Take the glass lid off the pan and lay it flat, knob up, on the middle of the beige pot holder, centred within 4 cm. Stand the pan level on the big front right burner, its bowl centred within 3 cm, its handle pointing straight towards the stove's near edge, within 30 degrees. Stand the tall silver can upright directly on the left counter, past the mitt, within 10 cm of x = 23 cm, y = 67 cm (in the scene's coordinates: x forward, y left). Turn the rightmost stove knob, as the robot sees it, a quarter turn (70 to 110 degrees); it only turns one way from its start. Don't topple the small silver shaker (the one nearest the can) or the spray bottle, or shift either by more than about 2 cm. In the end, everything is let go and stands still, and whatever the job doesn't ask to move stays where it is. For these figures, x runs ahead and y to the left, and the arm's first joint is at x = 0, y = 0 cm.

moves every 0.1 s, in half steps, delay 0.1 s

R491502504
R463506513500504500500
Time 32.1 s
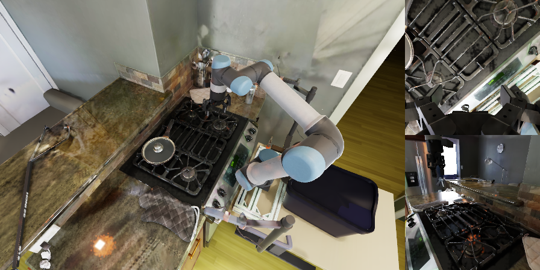C550 R517684440497600500595503531085

R420516523498510500500
R368530532498516498500
R313552531498522498500
R262578520498528498500
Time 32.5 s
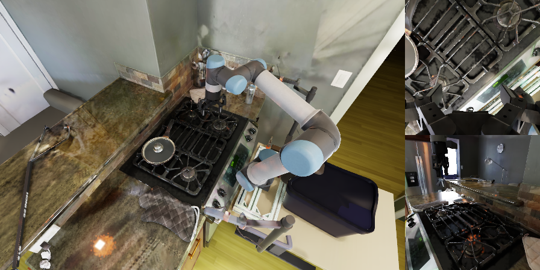C550 R506686443497600500596502527085

R300570511498522498500
R274592489498524498500
R257616464498526498500
R304598462500522498500
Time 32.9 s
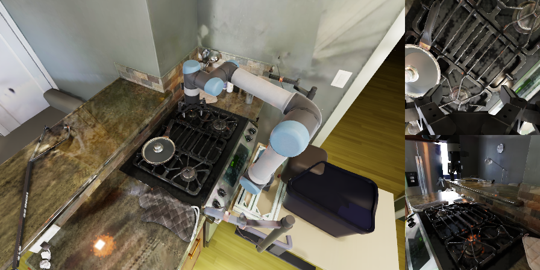C550 R483694444498600500598502518085

R286622437500524498500
R286638414501524496500
R331614427500518498500
R335622413500518498500
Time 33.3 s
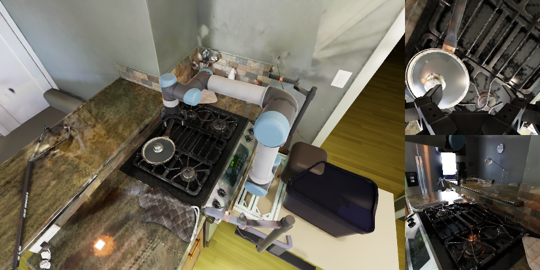C550 R457707438499600500600501508085

R358616412500516498500
R384598423500514498500
R420572442500510498500
R452546462500506498500
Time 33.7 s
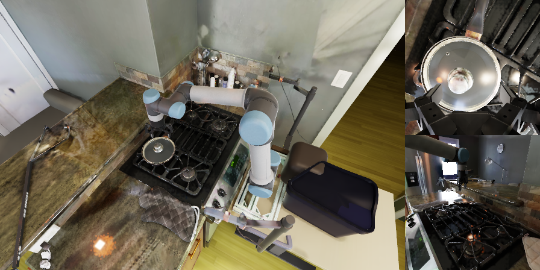C550 R438722427500600500600500500085

R476526479
R490514490
R495508495
R498506498
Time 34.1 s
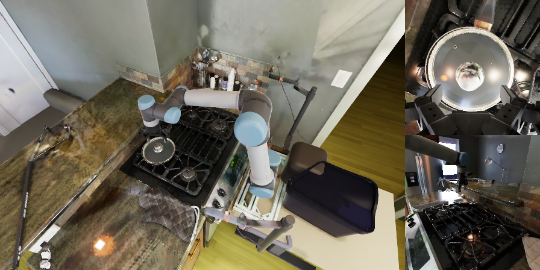C550 R435724425500600500600500499085

R498504500
hold
hold
hold
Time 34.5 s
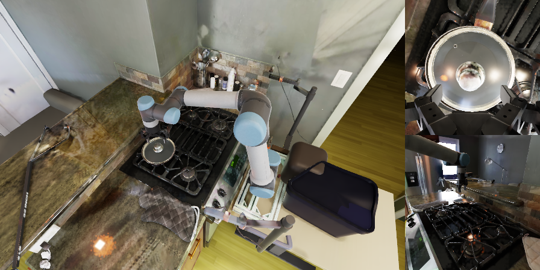C550 R435725425500600500600500499085

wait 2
R502508500500500500490
R502518502500500500490
R502524502500500500490
R502530502
R502532502
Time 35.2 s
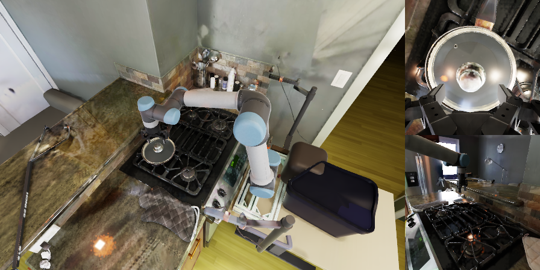C550 R434727425500600500600500499075

R502530502
R502530502
R502528502
R502526502
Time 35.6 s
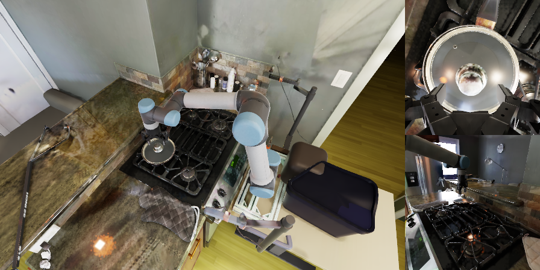C550 R434730425500600501600500499075

R504524503
R504522503
R504520503
R504518503
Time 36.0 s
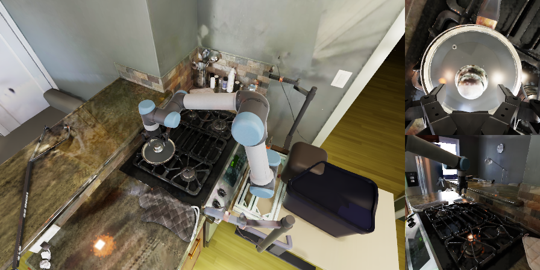C550 R434732425500600501600500499075

R504516501
R504516501
R504514501
R504514501
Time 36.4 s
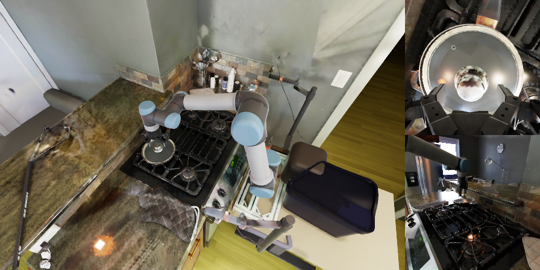C550 R434733425500600501600500499075

R502514500
R502514502
R502514502
R504514503
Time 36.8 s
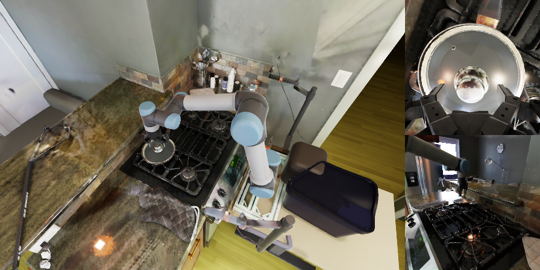C550 R434734425500600501600500499075

R504514501
R504514501
R504514501
R504512501
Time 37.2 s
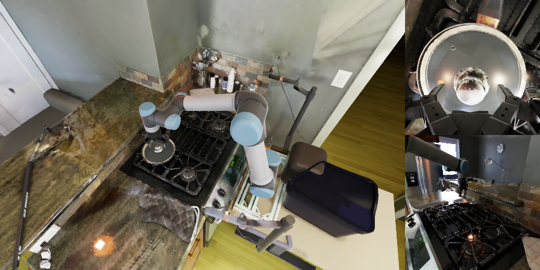C550 R434735425500600501600500499075

R504510501498500500460
R504508501498500500460
R504508501498500500460
R502506500
